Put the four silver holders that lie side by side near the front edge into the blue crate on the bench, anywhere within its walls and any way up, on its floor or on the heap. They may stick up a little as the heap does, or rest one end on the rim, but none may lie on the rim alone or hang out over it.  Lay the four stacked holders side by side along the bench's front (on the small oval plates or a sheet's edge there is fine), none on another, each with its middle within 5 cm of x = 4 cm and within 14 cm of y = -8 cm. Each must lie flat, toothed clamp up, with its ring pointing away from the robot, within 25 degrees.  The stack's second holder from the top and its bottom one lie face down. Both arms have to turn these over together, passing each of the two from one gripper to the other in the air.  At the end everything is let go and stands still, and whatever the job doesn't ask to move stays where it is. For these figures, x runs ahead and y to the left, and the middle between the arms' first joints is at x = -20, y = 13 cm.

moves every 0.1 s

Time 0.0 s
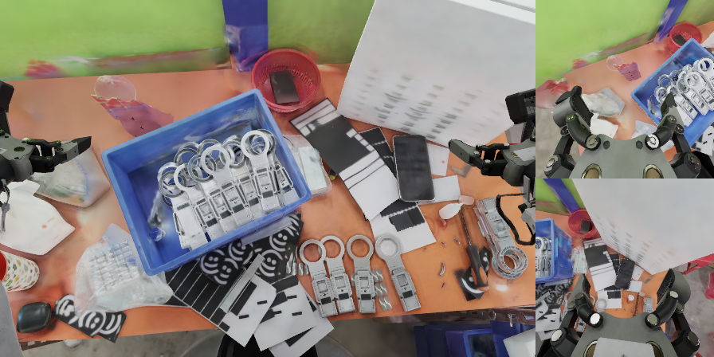C573 R587643315478557579596499528121e583638194 L415642315520560578596503473121e431635199

R496510490496500499460
R492519479493500498460
R485532465489499497460
R481540456485499496464
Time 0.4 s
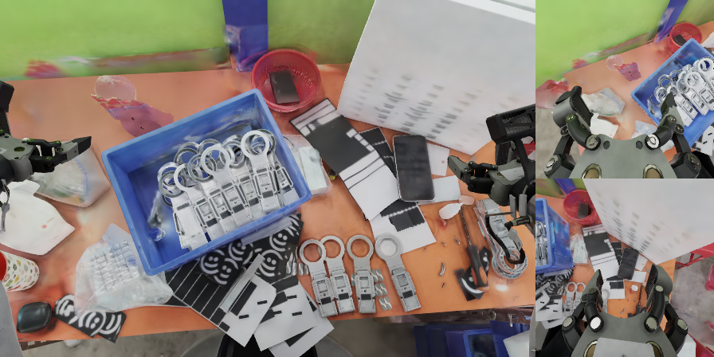C573 R584652305480567572596498528072e582638188 L415642315520560578596503473121e431635199

R479544451483499496476
R479543452484499496489e501492465
R480544452484500496500e504490467
R481545451483499495500
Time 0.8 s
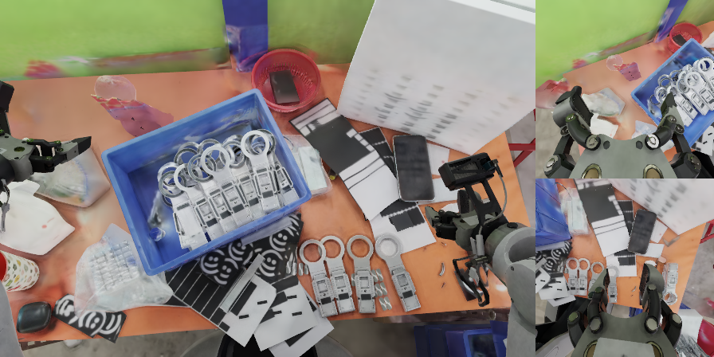C573 R577669287485582555596499528055e581635176 L415642315520560578596503473121e431635199

R482546451483498496500
R483546452484499496500
R487549453484500496500
R488551454484499497500e505492485
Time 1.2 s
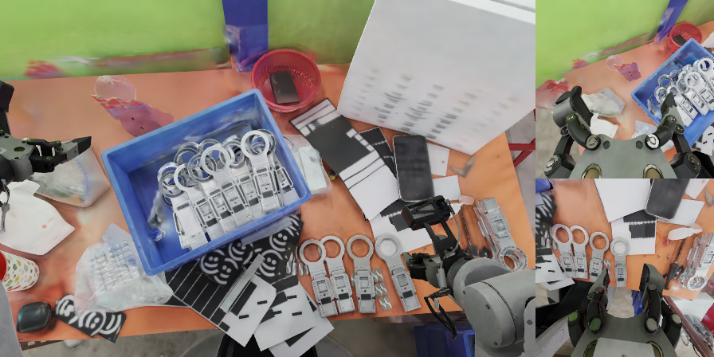C573 R571688269490593535596499529055e579633168 L415642315520560578596503473121e431635199

R492547459485499497500e509494491
R495541465487499496500
R497531480492499498500
R498524491497500500500
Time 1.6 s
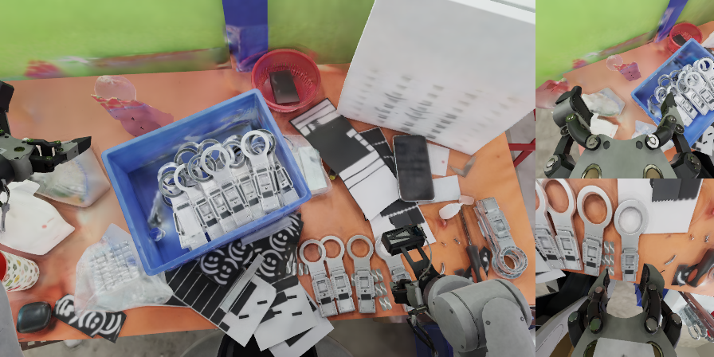C573 R569702258493597522595500530055e580631166 L415642315520560578596503473121e431635199

R500512498
R499504498
hold
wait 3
R500503501
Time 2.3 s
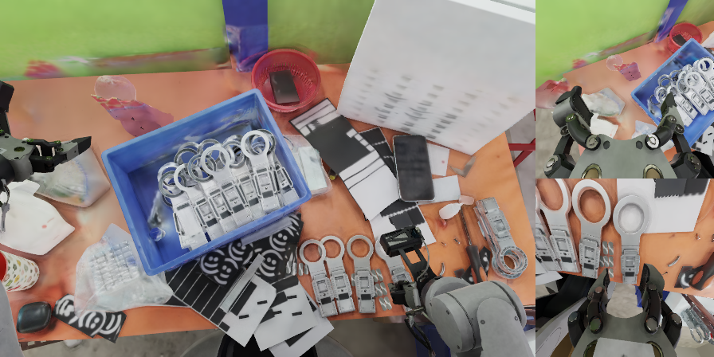C573 R569705257493597522596500529055e580631166 L415642315520560578596503473121e431635199

R502506502
R503506502
R503505502
R504505503
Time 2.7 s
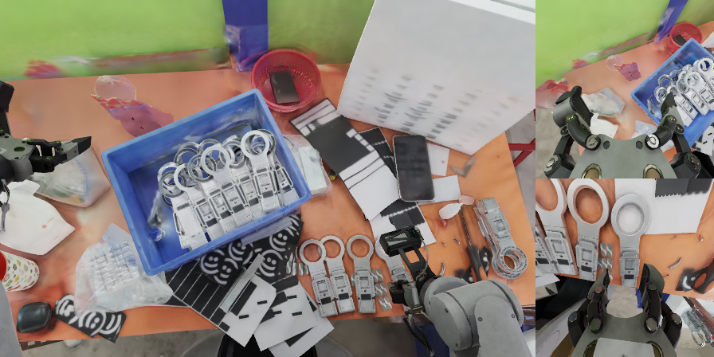C573 R570707258493597521596500529055e580632167 L415642315520560578596503473121e431635199

R504505502
R504505502
R504506502e508500504
R504505503e509500504
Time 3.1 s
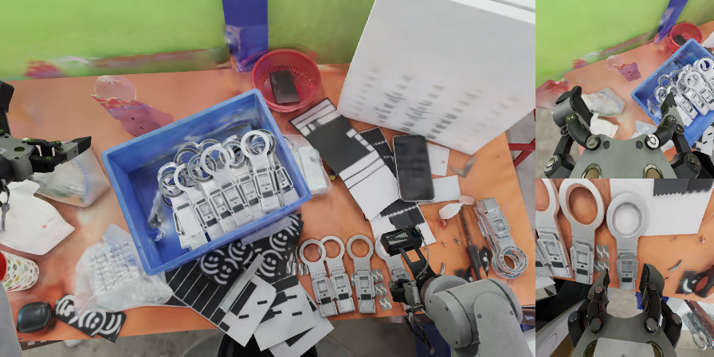C573 R571709258493597521596500529055e581632168 L415642315520560578596503473121e431635199

R503505502
R501506501
R500506500
R501506500
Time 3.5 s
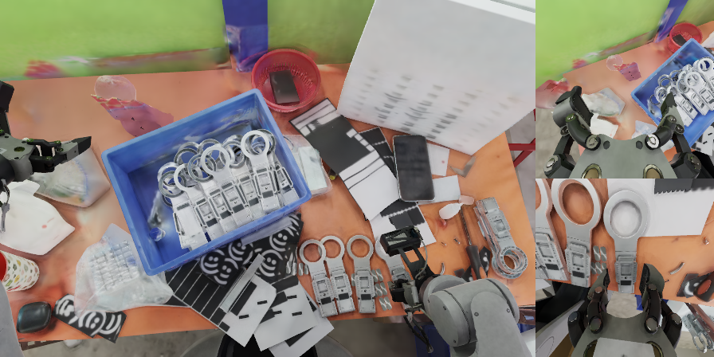C573 R571711258493597521596500529055e582632168 L415642315520560578596503473121e431635199

R501507501
R501505501
R500504501
R500504501
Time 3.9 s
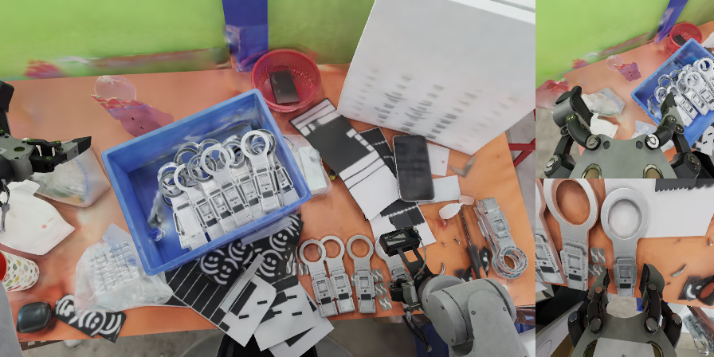C573 R571713259493597522596500529055e582632169 L415642315520560578596503473121e431635199

R500505500
R500500500
R500500500
hold
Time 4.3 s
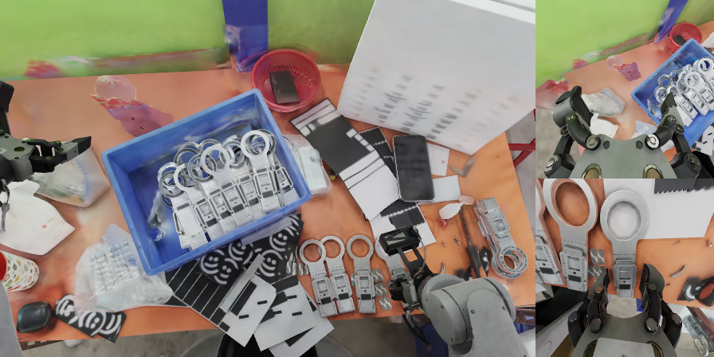C573 R572713259494597522596500529055e582632169 L415642315520560578596503473121e431635199

hold
hold
hold
R500500500501500500465
R500499500501500500465
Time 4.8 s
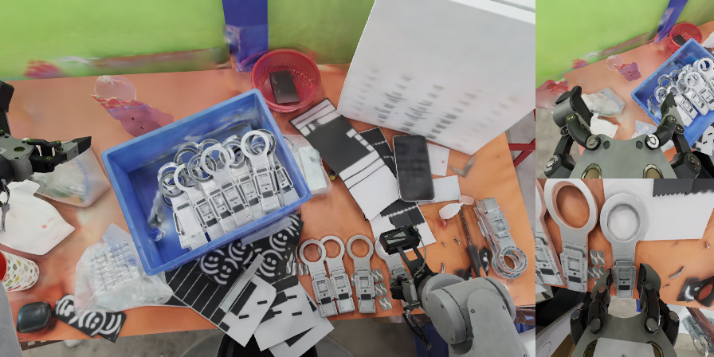C573 R572713260493597522596500529042e582632169 L415642315520560578596503473121e431635199

R500499498500500500476
R500499498500500500481
R500491500500500500481
R499482502500500500481
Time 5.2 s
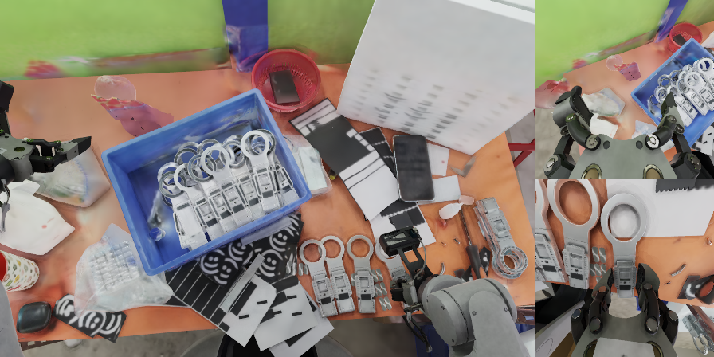C573 R571712258493597521596500530040e582632169 L415642315520560578596503473121e431635199

R487475525500498504490
R475473544498496508490
R468471560499496510490
R466473561499496510490e501513565
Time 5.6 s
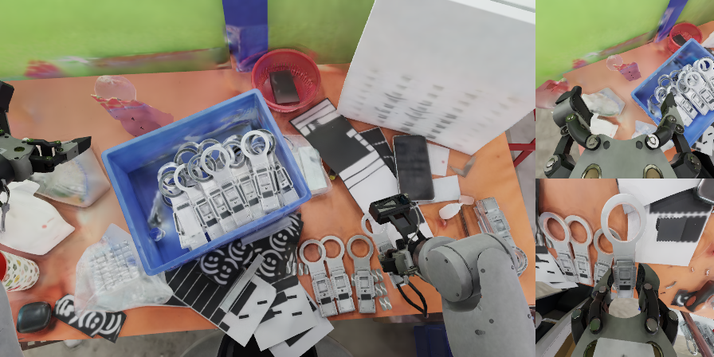C573 R561702273481597516593513534040e581637185 L415642315520560578596503473121e431635199

R465474561499496511490e504506567
R470475560498496510490
R470474560498496510490
R465473558498495511490e504487569
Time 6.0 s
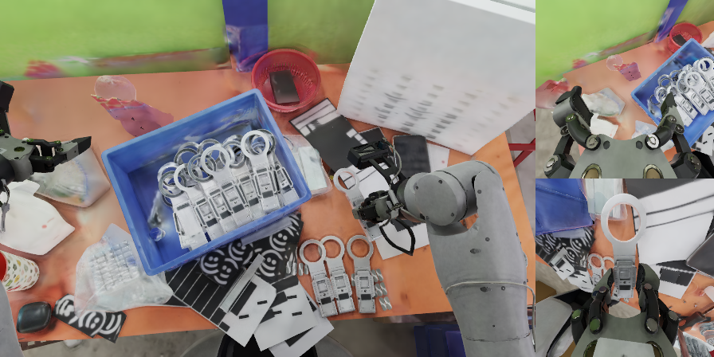C573 R549694292467594510589527538040e580638208 L415642315520560578596503473121e431635199

R465466552498495511490e513478566
R468462547497494510490
R469454535493501503490
R467447523487508497490
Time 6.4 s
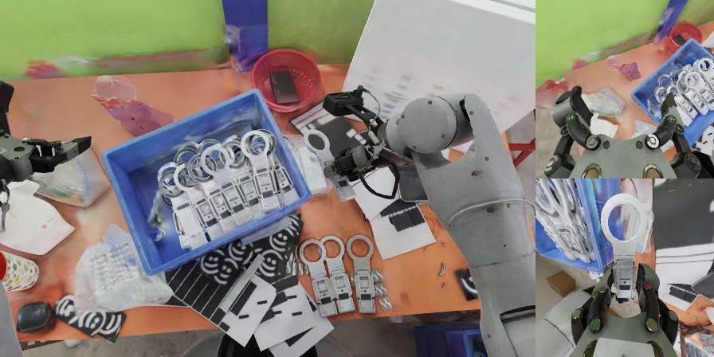C573 R530677309453588499583545534040e585626235 L415642315520560578596503473121e431635199

R473443508486510491490e528441558
R479442501486511489490
R481441492488509488490
R480440487489508489490
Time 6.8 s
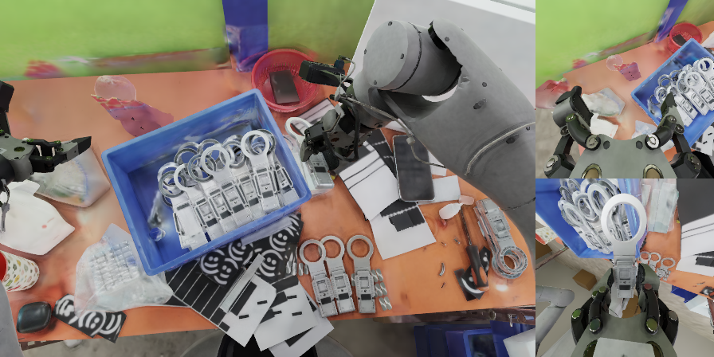C573 R519657307460591486590541512040e592605253 L415642315520560578596503473121e431635199

R476445484488510488490
R471451483487512486490
R469481490506503488490
R472508498525493490490
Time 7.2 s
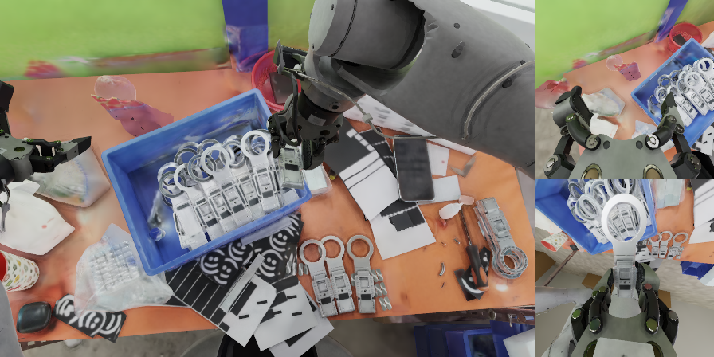C573 R508640301473594481596527496040e587583265 L415642315520560578596503473121e431635199

R473531493527490492490
R478542499529490490490e480464509
R477552498530490490490e469481509
R474554496530489491490
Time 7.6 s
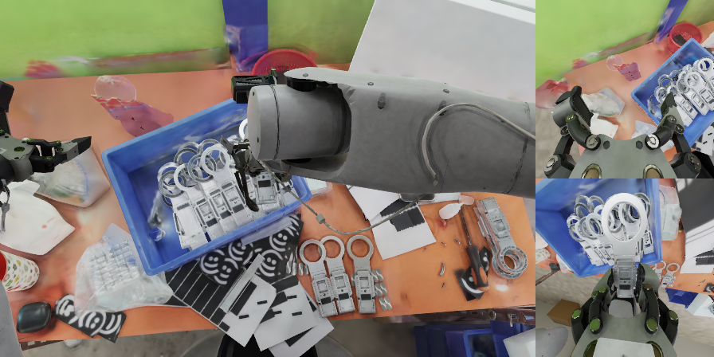C573 R498654301482597514598516514040e581571268 L415642315520560578596503473121e431635199

R474551495526489492490
R475547492521490493490
R484536493512494496490
R493527494505497498490
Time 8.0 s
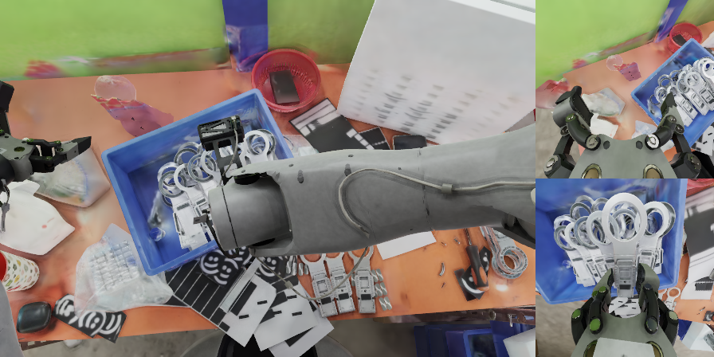C573 R489673300487590542596500529040e565576269 L415642315520560578596503473121e431635199

R498513499e489500500
R499505499e492494501
R499498503
R499498502
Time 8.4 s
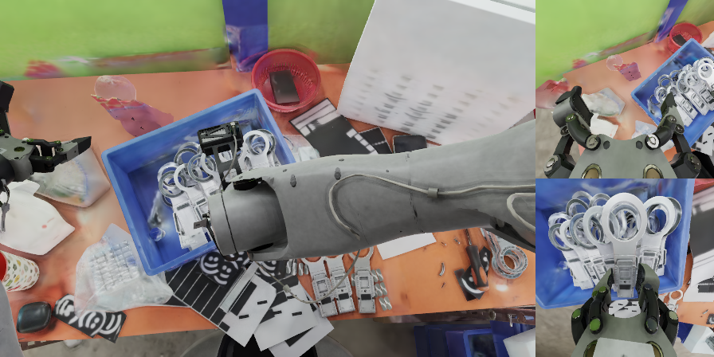C573 R488675300487590542596500529040e563576269 L415642315520560578596503473121e431635199

hold
hold
R500502501
R500504500
R500506500
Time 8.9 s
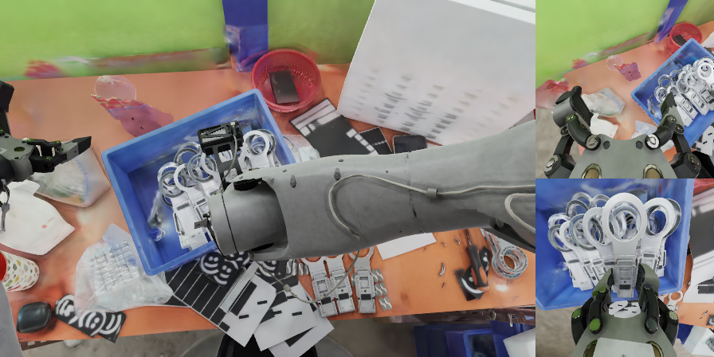C573 R488675300487589543596500529040e563576269 L415642315520560578596503473121e431635199

R500507499e489490500
R500507499e486487500
R501504502
R501506502
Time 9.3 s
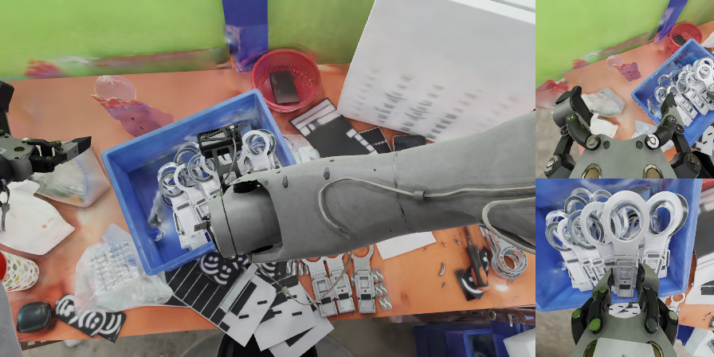C573 R488677300487589543596500529039e559573270 L415642315520560578596503473121e431635199

R500500500
R500500500
R500499499
R500500499
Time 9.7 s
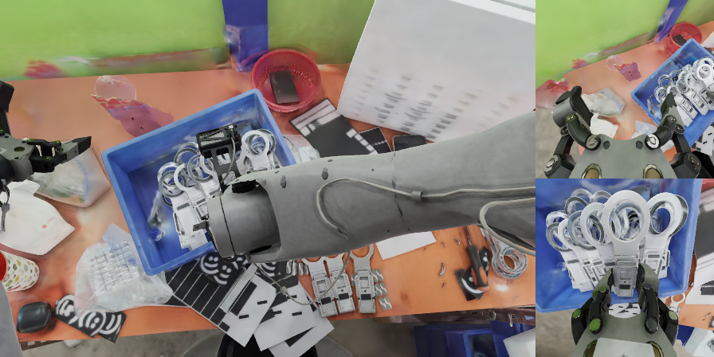C573 R488677300487589543596500529039e559573269 L415642315520560578596503473121e431635199

hold
hold
hold
R500500500500500500514
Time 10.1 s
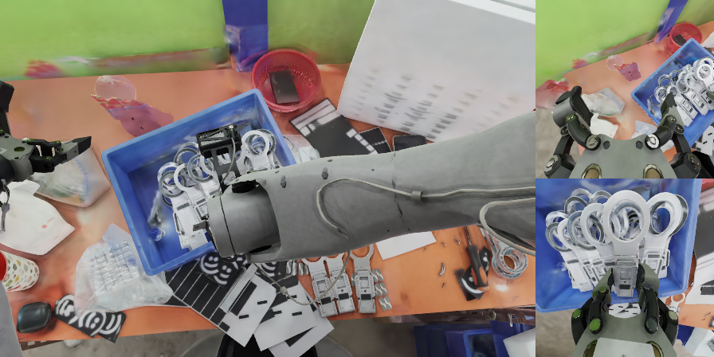C573 R488677300487589543596500529040e559573270 L415642315520560578596503473121e431635199

R500499500500500500511
R502491496500500500509
R504483492e499475500
R523477484497500500500e515463500
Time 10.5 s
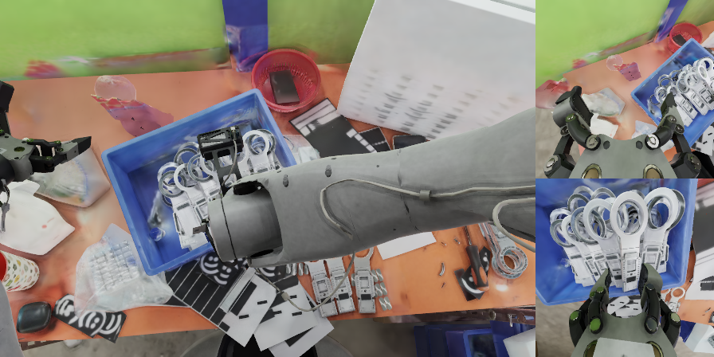C573 R488675298487590542596501528049e559570270 L415642315520560578596503473121e431635199

R543473479495500498500
R556487472493503497500
R559501468492503497500
R561509464493504497500e535485493
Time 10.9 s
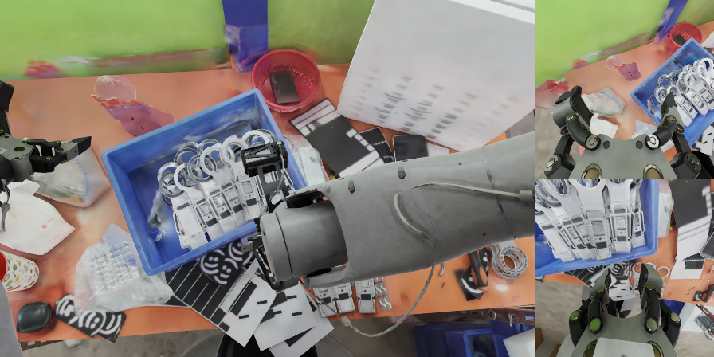C573 R510670285491594533597500526049e575560268 L415642315520560578596503473121e431635199

R561508466494506497500e532485492
R561510467496507497500
R561513467497508498500
R557524466496509499500
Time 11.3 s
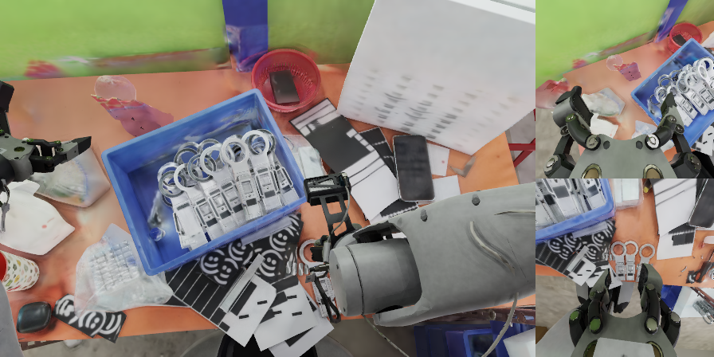C573 R533675272497595530599498517049e588558265 L415642315520560578596503473121e431635199

R553534467496509500500e522513494
R543548472496508500500e510524498
R537556476495507500500
R527555482495506501500
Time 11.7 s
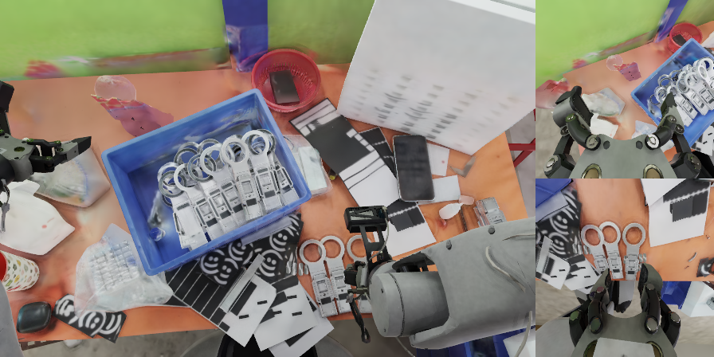C573 R548693263498597525600500507049e594568263 L415642315520560578596503473121e431635199

R523551485496506500500
R512538491498503499500
R506528494
R500513499e502513497
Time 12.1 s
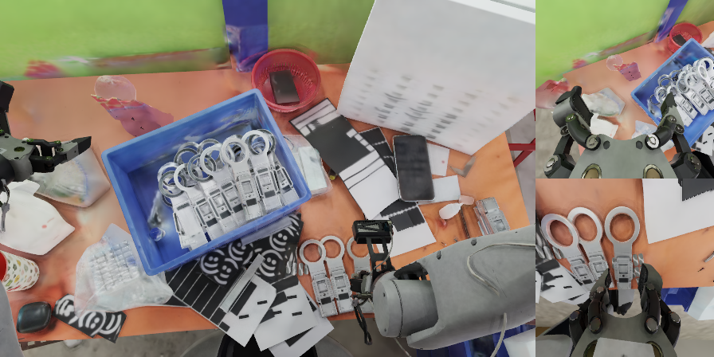C573 R552706260499597523600500504049e593579263 L415642315520560578596503473121e431635199

R500505500e505506497
hold
hold
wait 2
R501503500
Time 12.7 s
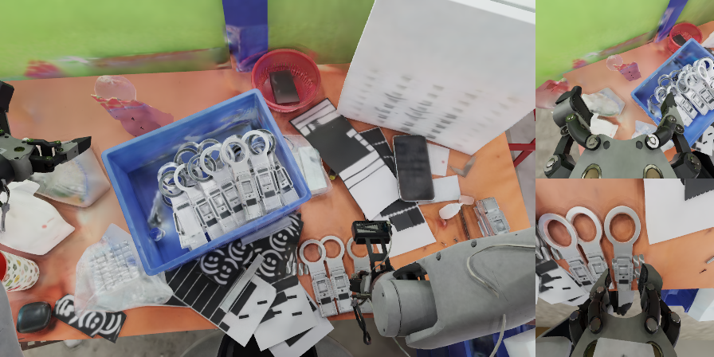C573 R552707260499597523600500503049e594580262 L415642315520560578596503473121e431635199

R500506499
R500505499
R499505499
R499506500
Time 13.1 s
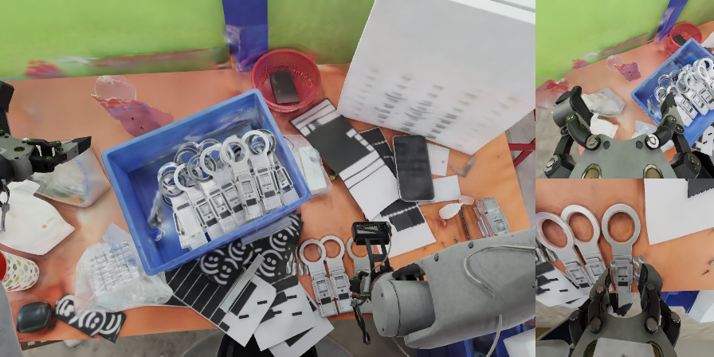C573 R553709260500597523600500503049e594582262 L415642315520560578596503473121e431635199

R499504500
R499505500
R499506500499499501500
R499505499
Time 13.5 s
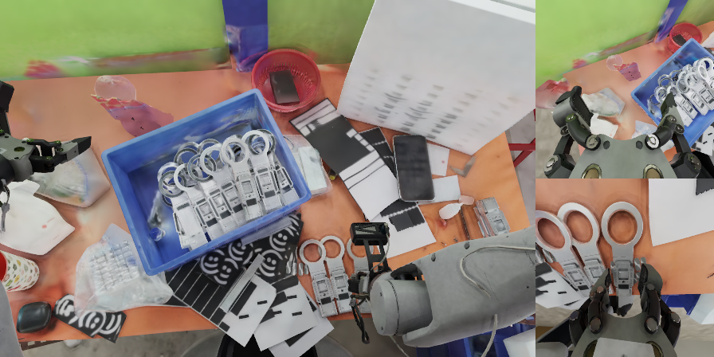C573 R552711260499598522600501504049e593583262 L415642315520560578596503473121e431635199

R501505500
R500507499
R500505499
R500502499
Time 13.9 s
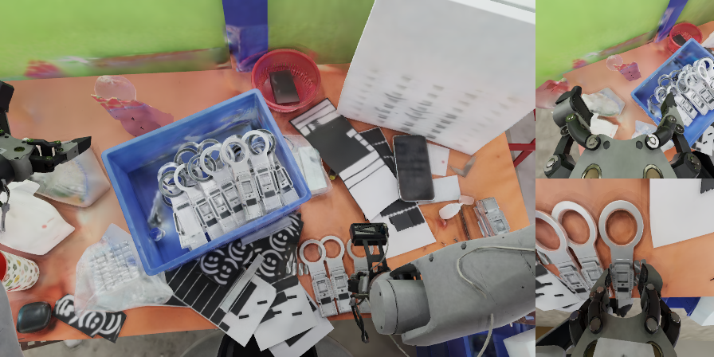C573 R552713260499598522600501504049e592584262 L415642315520560578596503473121e431635199

hold
hold
hold
R500500499500500500471
R500500499500500500471
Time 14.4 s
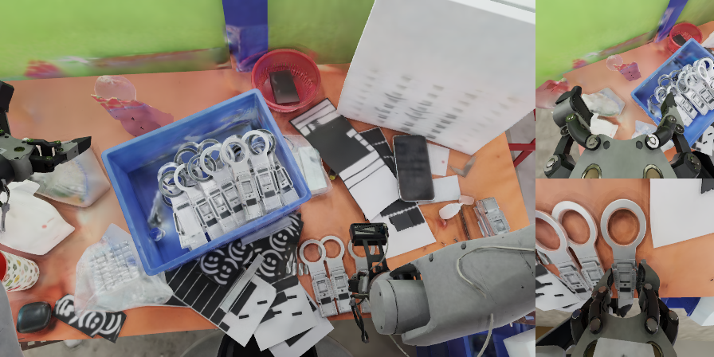C573 R552713260499598522600501504041e592584262 L415642315520560578596503473121e431635199

R500499499500500500480
R500499499500500500481
R500490499500500500481
R500481500
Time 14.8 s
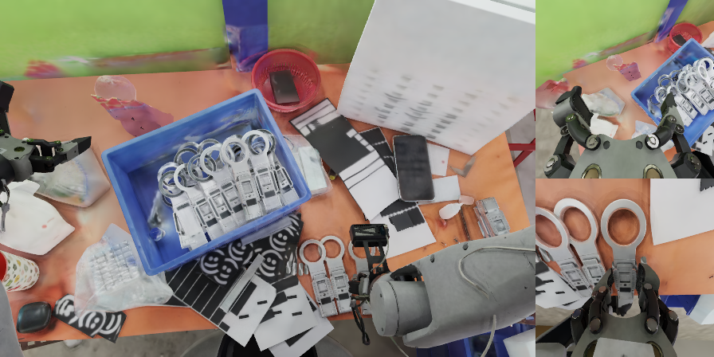C573 R552711259499598521600501504040e593582262 L415642315520560578596503473121e431635199

R497459504502498500490
R494442505503496500490
R490433506504495501490e521451492
R490431507504495502490e520449488
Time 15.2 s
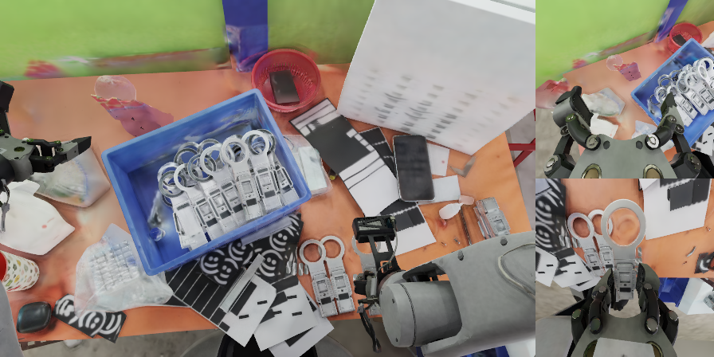C573 R550689259498597524599500510040e598567261 L415642315520560578596503473121e431635199

R478435510504495503490
R470439515505494502490
R454453519505492502490
R444465521505492501490e460477514
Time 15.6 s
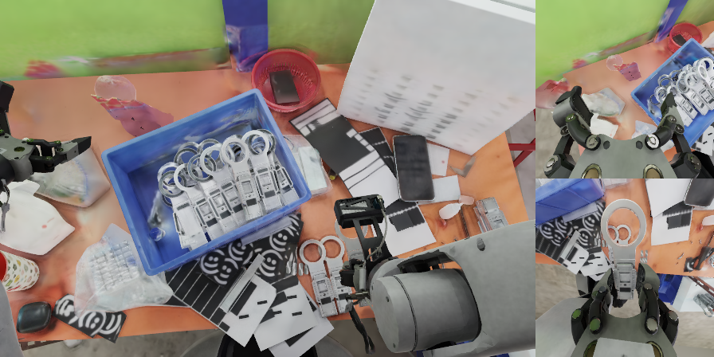C573 R537669264494596528598501518040e595553260 L415642315520560578596503473121e431635199

R436481522505492501490e446488519
R433490525506492501490
R433497523504493501490
R433499520503493502490
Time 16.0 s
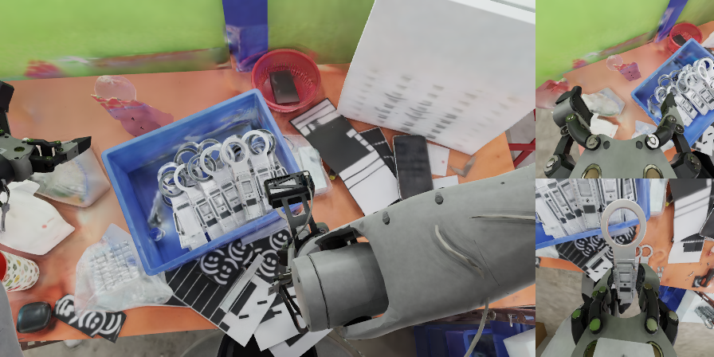C573 R512665274490594532596501527040e575552267 L415642315520560578596503473121e431635199

R433499521504494502490e440498504
R433499521504494501490e437496500
R433498522504493500490
R433498522504494501490
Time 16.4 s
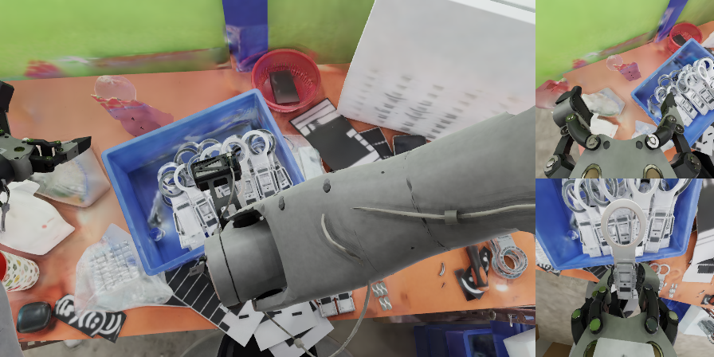C573 R490665281486593535594501534040e555553267 L415642315520560578596503473121e431635199

R434505521504494501490
R435510520504493501490
R452525513504494501490
R469536508503496501490
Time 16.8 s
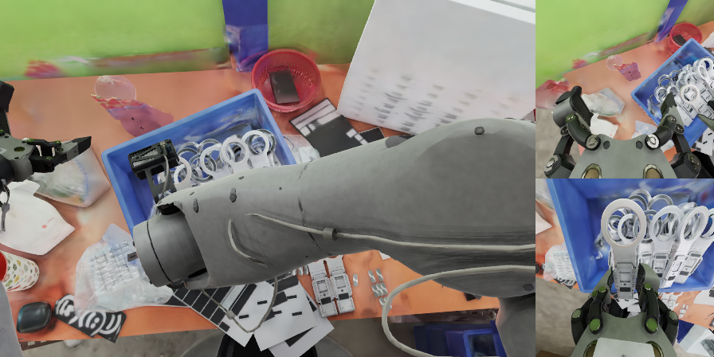C573 R465671289481590539591501542040e536561264 L415642315520560578596503473121e431635199

R487535501
R494526500e499531500
R498513500e505520502
R500506498
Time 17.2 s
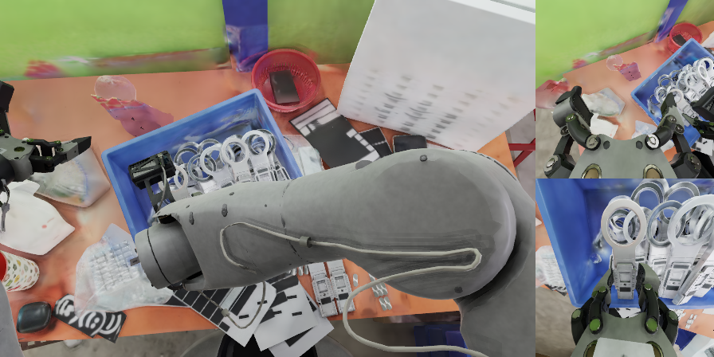C573 R462680289481590539590500543040e534571263 L415642315520560578596503473121e431635199

hold
R500499502
R500499502
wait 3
R500502500
R500505500
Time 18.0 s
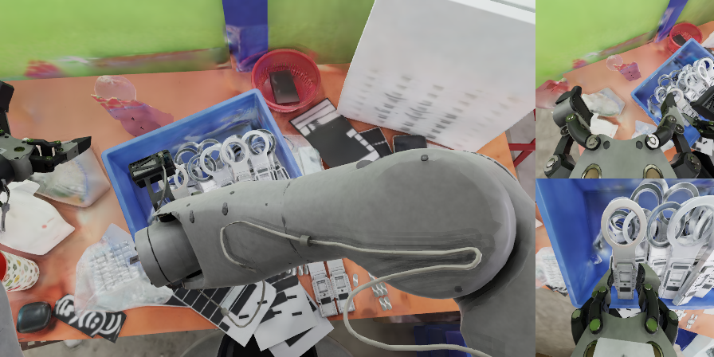C573 R462681290481590539590501543040e534572263 L415642315520560578596503473121e431635199

R500507500
R500507500
R500507499e504511501
R500507499e505513501
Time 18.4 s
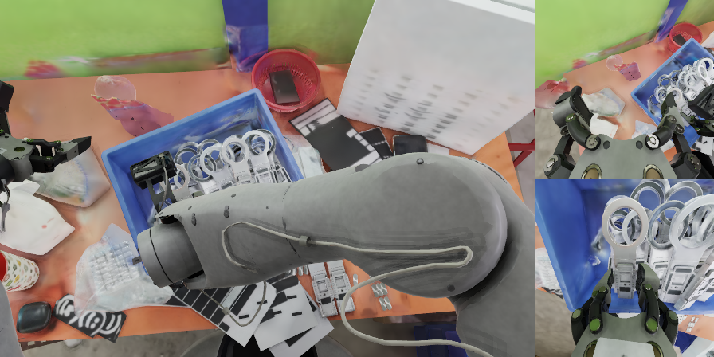C573 R462683290481590540590500543040e534574263 L415642315520560578596503473121e431635199

R500508498
R501508498
R500500500
R500500500
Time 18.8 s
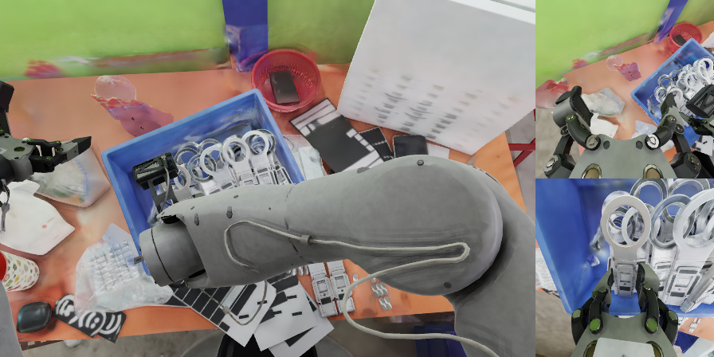C573 R462684290481590539590501543039e534576263 L415642315520560578596503473121e431635199

hold
hold
hold
hold
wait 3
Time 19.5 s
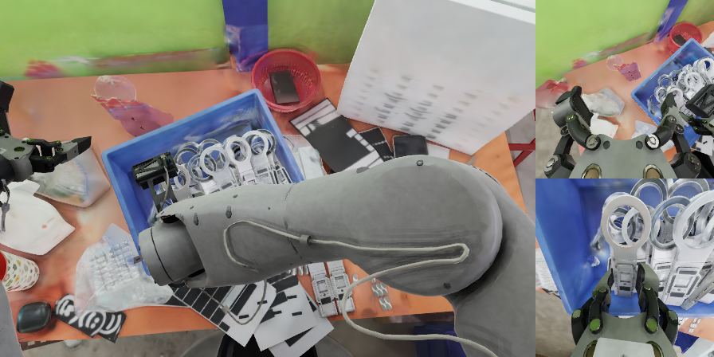C573 R462684290481590539590501543039e534576263 L415642315520560578596503473121e431635199

R500500500500500500514
R500500500500500500512
R502492497500500500510
R504483493
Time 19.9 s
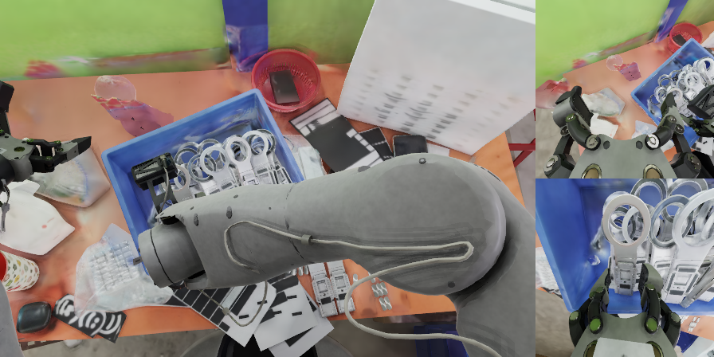C573 R463683289481590539590500543050e536574264 L415642315520560578596503473121e431635199

R518467493498500499500
R531455494496499497500e533460512
R548465495495499495500
R557482490494499495500
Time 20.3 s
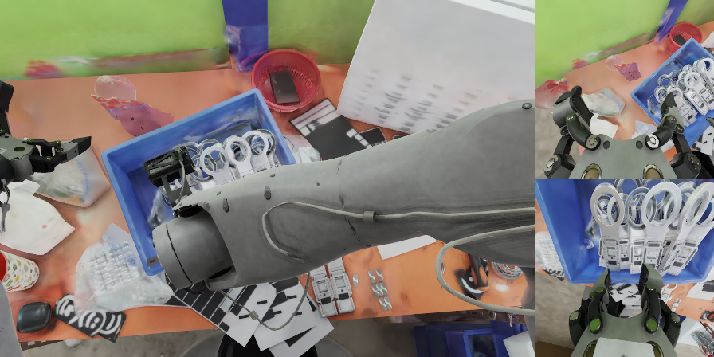C573 R476670285485593533590499545050e547563267 L415642315520560578596503473121e431635199

R564499484493500495500
R564505483494501497500
R565507482496504498500
R565506481497506499500e542487498
